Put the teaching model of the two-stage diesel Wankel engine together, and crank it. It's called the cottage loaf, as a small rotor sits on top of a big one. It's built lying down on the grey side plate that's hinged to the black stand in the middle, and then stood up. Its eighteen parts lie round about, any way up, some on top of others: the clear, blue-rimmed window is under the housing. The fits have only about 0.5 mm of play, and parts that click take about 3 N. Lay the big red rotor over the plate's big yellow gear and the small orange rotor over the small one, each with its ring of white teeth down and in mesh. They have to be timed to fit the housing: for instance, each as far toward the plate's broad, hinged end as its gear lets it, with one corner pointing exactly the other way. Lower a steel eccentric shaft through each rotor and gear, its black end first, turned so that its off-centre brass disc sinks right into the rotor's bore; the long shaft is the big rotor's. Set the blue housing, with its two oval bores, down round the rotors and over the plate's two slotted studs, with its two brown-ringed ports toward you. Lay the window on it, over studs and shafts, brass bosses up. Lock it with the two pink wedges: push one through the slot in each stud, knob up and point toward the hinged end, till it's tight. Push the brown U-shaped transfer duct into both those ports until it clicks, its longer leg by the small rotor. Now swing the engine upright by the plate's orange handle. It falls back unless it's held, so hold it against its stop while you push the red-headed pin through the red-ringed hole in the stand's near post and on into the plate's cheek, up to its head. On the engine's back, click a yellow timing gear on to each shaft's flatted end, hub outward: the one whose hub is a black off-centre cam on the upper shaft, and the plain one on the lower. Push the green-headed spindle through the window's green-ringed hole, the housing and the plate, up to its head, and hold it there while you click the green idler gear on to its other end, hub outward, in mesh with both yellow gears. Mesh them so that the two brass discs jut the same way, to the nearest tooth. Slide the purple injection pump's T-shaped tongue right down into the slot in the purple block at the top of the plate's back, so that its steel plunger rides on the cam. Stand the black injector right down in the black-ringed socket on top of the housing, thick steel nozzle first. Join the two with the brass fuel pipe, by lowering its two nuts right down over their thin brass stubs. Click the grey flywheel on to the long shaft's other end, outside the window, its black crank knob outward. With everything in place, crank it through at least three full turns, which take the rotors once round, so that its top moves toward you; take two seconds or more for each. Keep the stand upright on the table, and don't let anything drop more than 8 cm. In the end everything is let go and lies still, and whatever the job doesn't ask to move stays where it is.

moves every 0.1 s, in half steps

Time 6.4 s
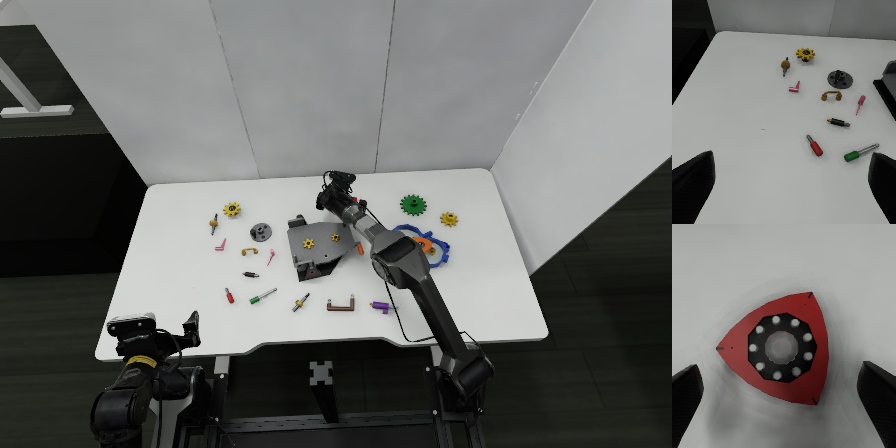C556 R497736419513585550597500474100 L404686312492555583599498511100

R499494507
R499494507
R499494507
R498494505
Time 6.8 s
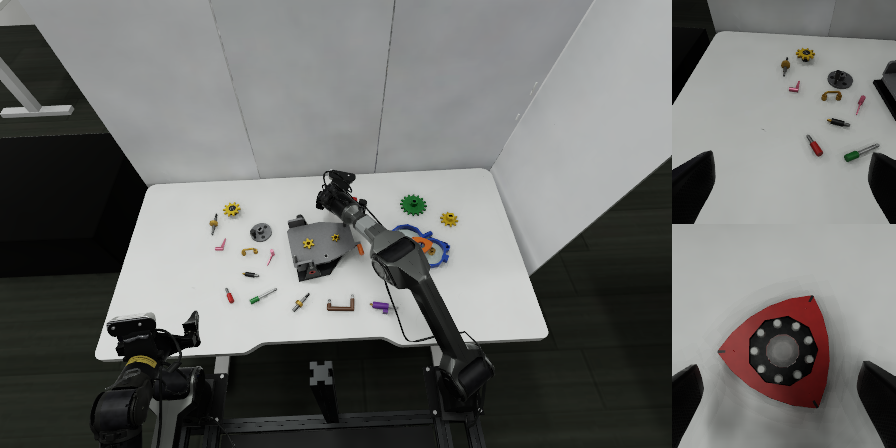C556 R497735419513585551597500474100 L404686312492555583599498511100

R499496503
hold
hold
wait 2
R500512509
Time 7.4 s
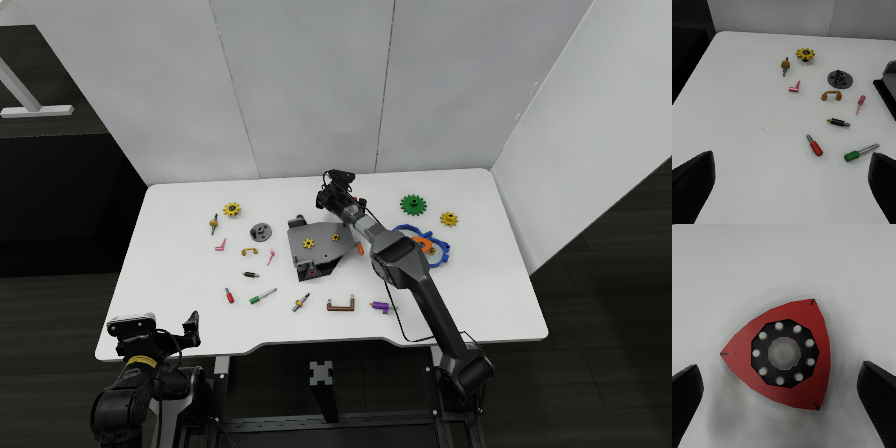C556 R496735420513584552597501474100 L404686312492555583599498511100

R501522515499502498500
R502522517
R507524512
R510520510
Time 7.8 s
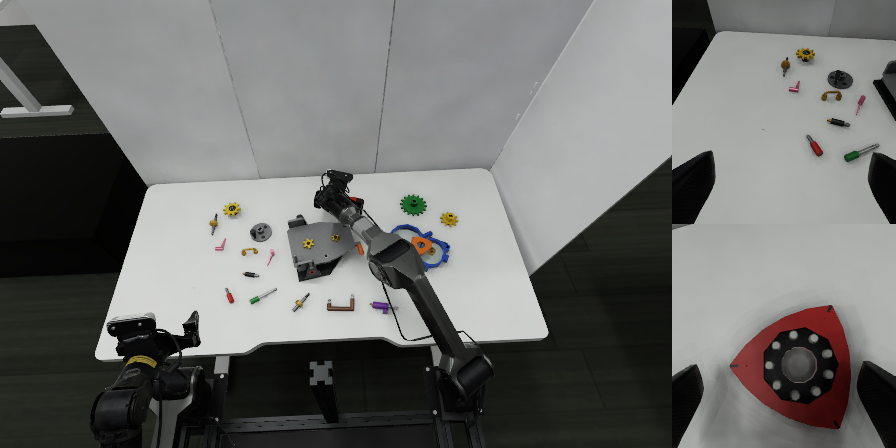C556 R494738423513583554597502474100 L404686312492555583599498511100

R509518509
R511518508498502496500
R513518507
R513518507
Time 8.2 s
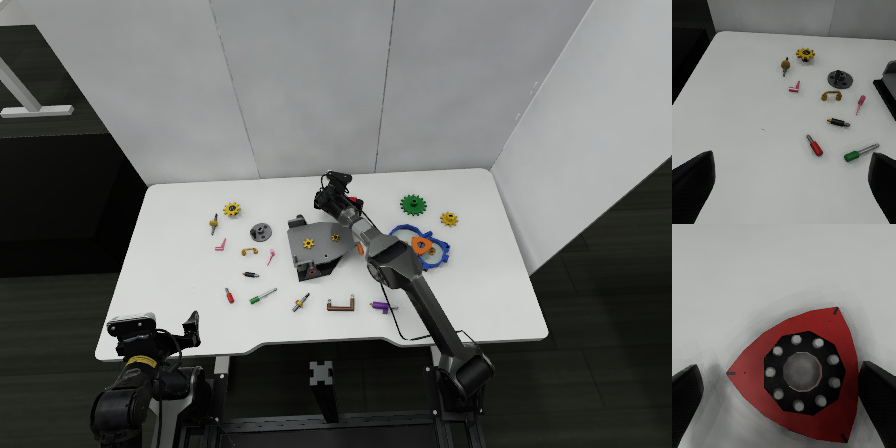C556 R494741424513583553597501474100 L404686312492555583599498511100

R514516509
R514516504
R513516500495502496500
R512516498494502497500
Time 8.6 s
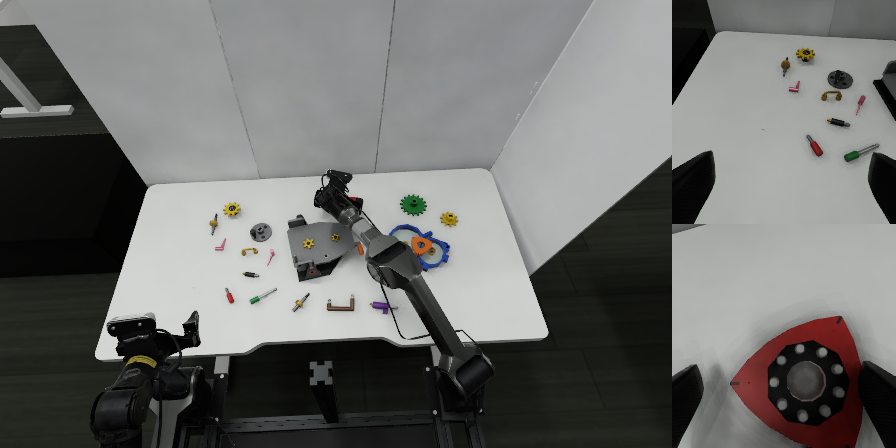C556 R494740426513583555597502474100 L404686312492555583599498511100

R513516495494500497500
R513516495494500497500
R513516495494502497500
R513514495495502498500
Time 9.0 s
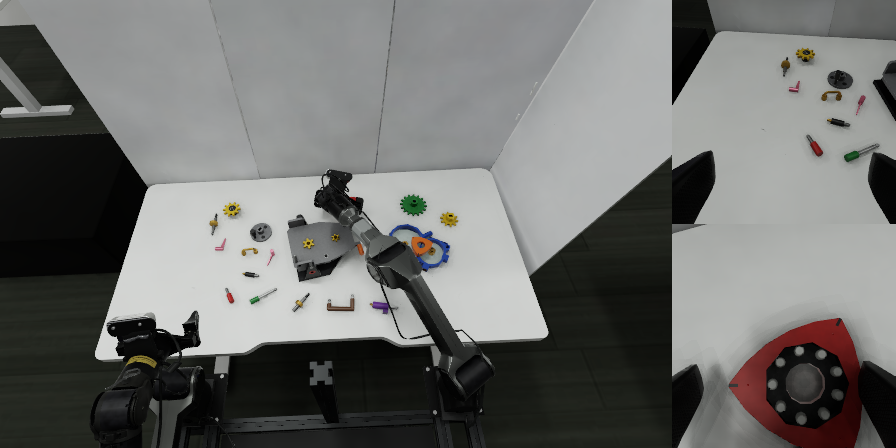C556 R495741426513583555597501475100 L404686312492555583599498511100

R511514494495502498460
R507512496496502497460
R502512495497500499460
R494512494498500501460
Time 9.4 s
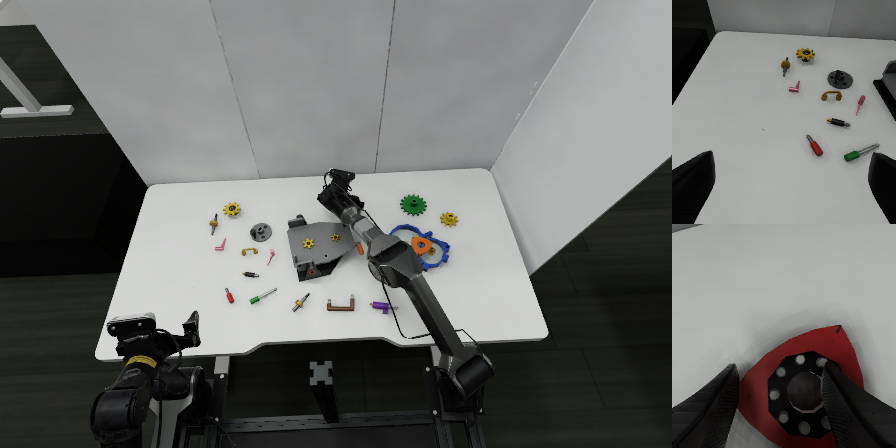C556 R497741426515583554596500473052 L404686312492555583599498511100

R494512494497500499460
R497508495497500499466
R500508496497500499480
R500506496497500499486
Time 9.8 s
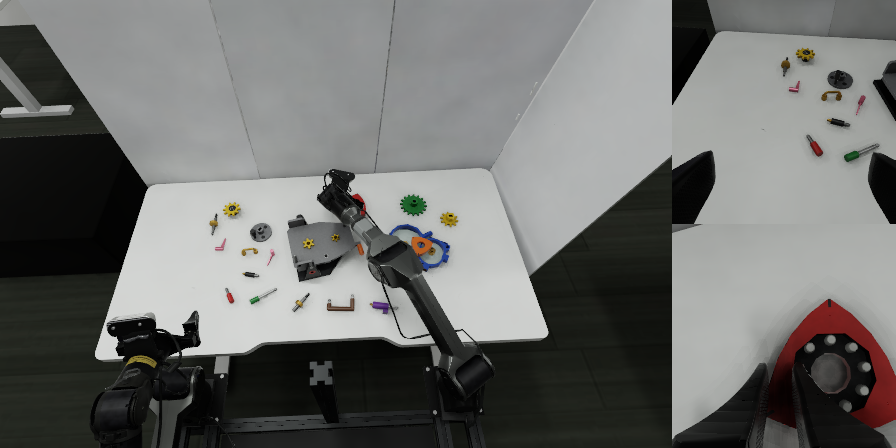C556 R497741426514583554596501473015 L404686312492555583599498511100

R500506496499500498487
R500504496499500498487
R500506496
R500504496
R500504496
R501504497
R498504496
R501504497
R501504497
R501504497
R498504496497500499540
R501504497497500499540
R499502498500500500540
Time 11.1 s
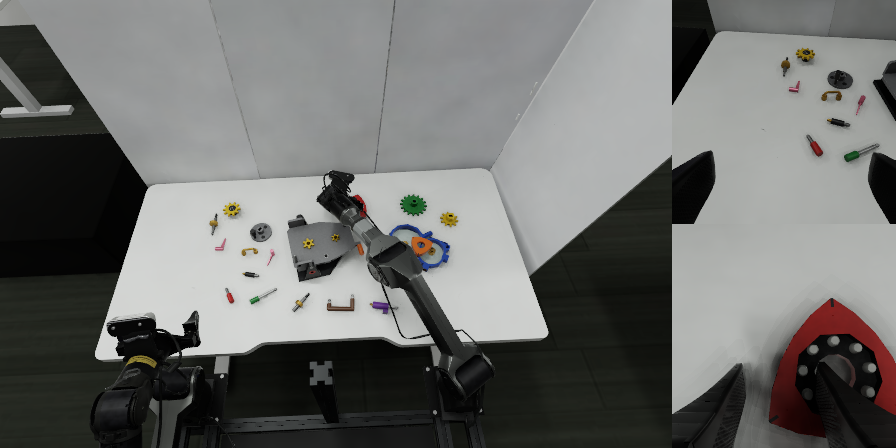C556 R497743425515584552596499473051 L404686312492555583599498511100

R500498500501500502540
R497486506504500503540
R497484506504500503526
R498484508504500503509
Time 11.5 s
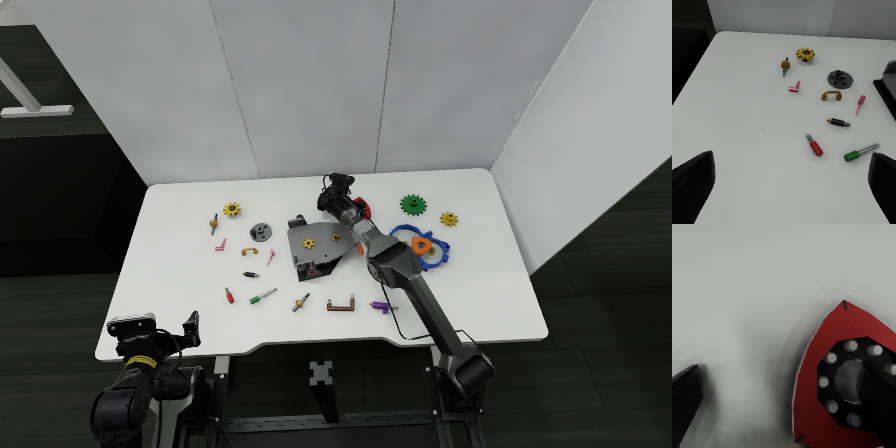C556 R497744424516585551596499473099 L404686312492555583599498511100

R498486508
R498486508
R498486505
R495468491
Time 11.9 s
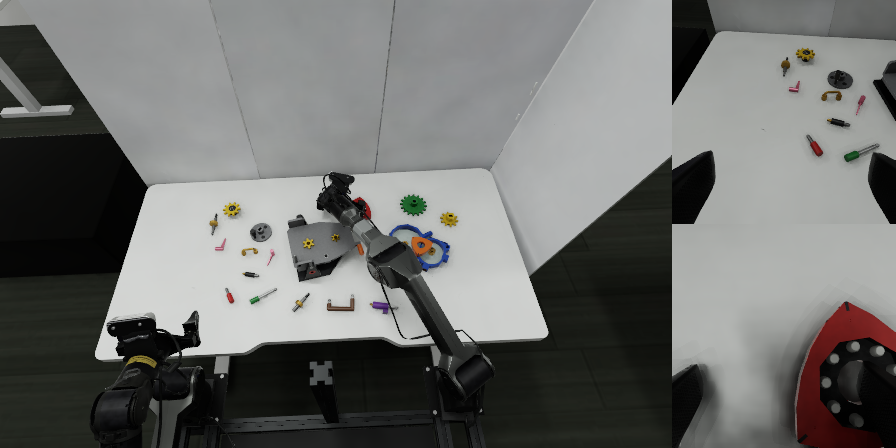C556 R497744425515585551596499473099 L404686312492555583599498511100

R493448479
R492430468
R487422464
R491444475
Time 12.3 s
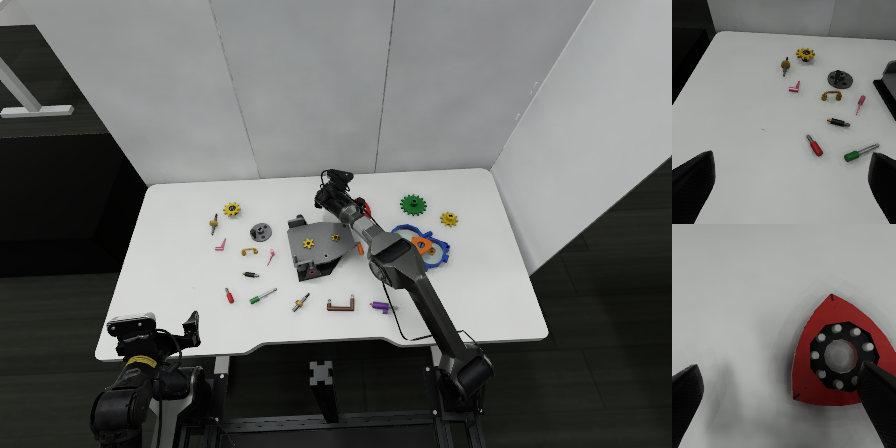C556 R495735420514585551596500474099 L404686312492555583599498511100

R496468488
R503486496
R505492497
R504492498
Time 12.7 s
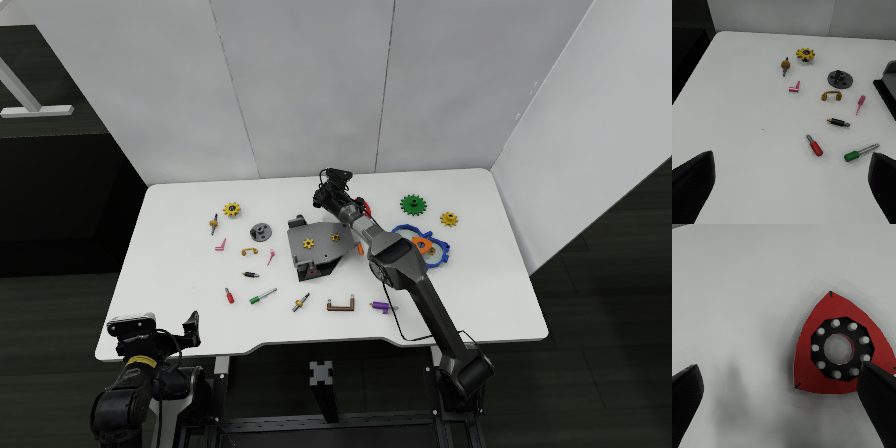C556 R495733419514585551596500474099 L404686312492555583599498511100

R503490501
R502490499
R500492500
R498496501
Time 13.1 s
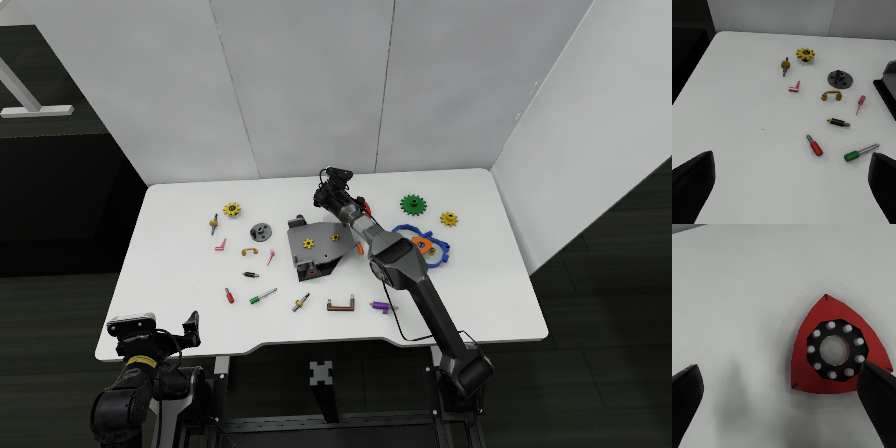C556 R495732419515584552596500473099 L404686312492555583599498511100

hold
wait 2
R504494498496484500500
R508488498489470497500
R518486495482450496500
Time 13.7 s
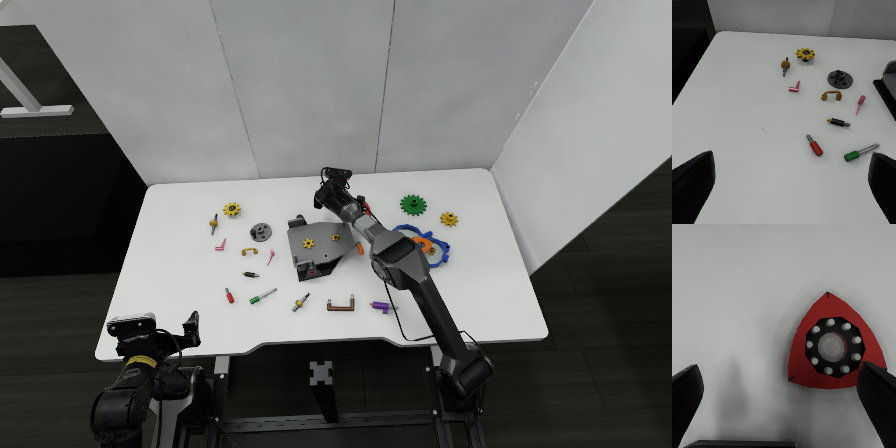C556 R495731418512586550598497483099 L404686312492555583599498511100

R528484496478438498500
R540494494478432501500
R546506493478432501500
R546520493481438503500
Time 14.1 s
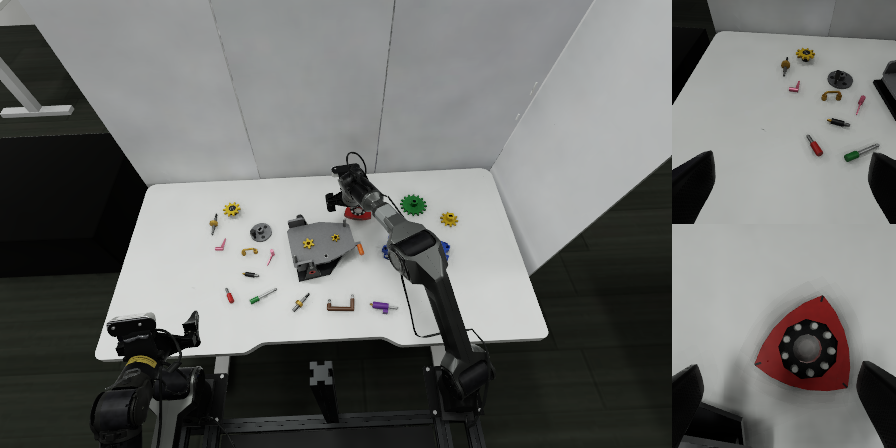C556 R503730416496593538598496519099 L404686312492555583599498511100

R543530495485444506500
R525522500492464507500
R508510502498482505500
R498500505502494504500
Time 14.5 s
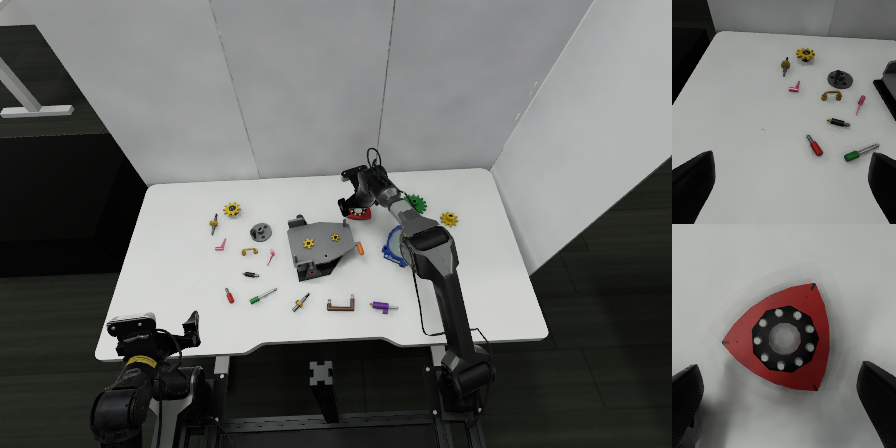C556 R509733415489595530593500536099 L404686312492555583599498511100

R493498504
R493498504
R493498504
R495498503
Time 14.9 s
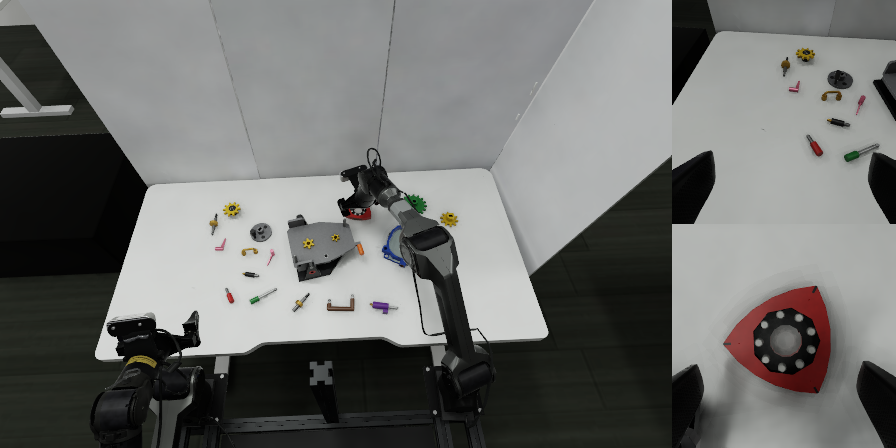C556 R508733415488594531593500537099 L404686312492555583599498511100

R496500502
hold
hold
hold
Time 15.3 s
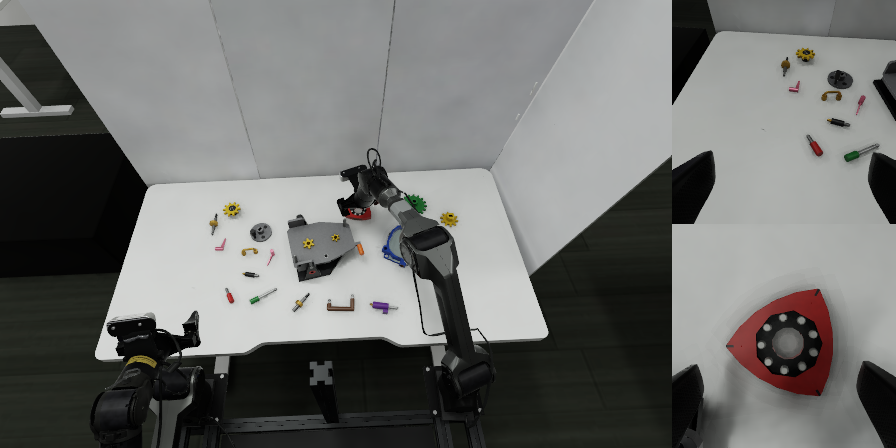C556 R508733416487594531593500537099 L404686312492555583599498511100

hold
R498516508
R496528514
R497530515
R497534515
R497530515
